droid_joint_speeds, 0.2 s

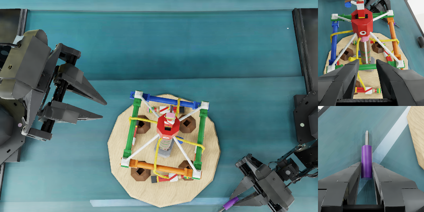R joints 34 9 69 -4 -43 3, -191 -188 20, -47 66 -58, 82 57 -1, 13. L joints 5 -34 36 -33 33 35, -30 112 316, -22 -84 -50, -97 24 3, 20. Camera -160 12 775, 28 -1 -96, 0 -100 1

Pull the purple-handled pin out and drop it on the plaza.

[0.01, 0.09, 0.01, 0.01, -0.10, -0.01, 1.00, 0.00, 0.00, 0.00, 0.00, 0.00, 0.00, 0.71]
